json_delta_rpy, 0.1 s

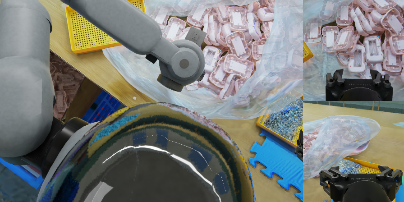R 296 -343 153, 78 20 -59, 24 -97 -1, 102. L 331 45 53, 27 -1 -96, -3 -100 1, 72. Camera 40 13 1030, 16 8 -98, 44 -90 0

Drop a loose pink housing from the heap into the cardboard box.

{"left": {"position": {"x": 1.1, "y": -0.2, "z": -3.7}, "grip": 0.72}}
